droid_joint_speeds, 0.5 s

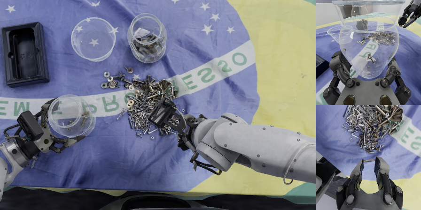R joints -19 -49 -10 -111 -25 22 53, 330 -61 65, 20 28 -94, 82 -58 0, 31. L joints 91 -56 -74 -67 91 -40 48, 358 236 61, 61 -78 -10, -79 -61 0, 108. Camera 216 6 1050, 18 0 -98, 2 -100 0

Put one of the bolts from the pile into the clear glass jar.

[0.29, -0.59, 0.27, 0.23, 0.21, -0.35, 0.51, 1.00, 0.00, 0.00, 0.00, 0.00, 0.00, 0.00, 0.00, 0.25]
